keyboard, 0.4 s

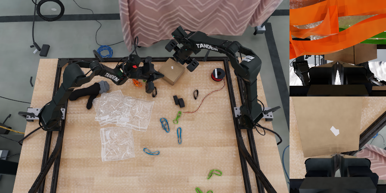R 171 1000 620, -19 97 17, -74 -26 63, 0. L 85 995 526, 95 32 7, -6 -3 100, 0. Camera 1043, 0 92 38, 100 0 0

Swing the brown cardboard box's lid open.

R> a1 r1 w1 L> r1
